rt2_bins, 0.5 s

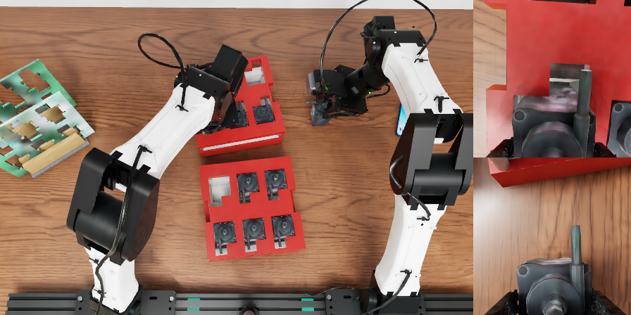R 433 -179 81, -2 47 -88, 100 4 0, 42. L 391 81 100, 24 4 -97, 20 -98 1, 41. Camera 31 31 903, 32 0 -95, -1 -100 0

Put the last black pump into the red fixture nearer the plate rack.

0 123 131 154 128 135 90 255 131 127 133 127 126 127 86
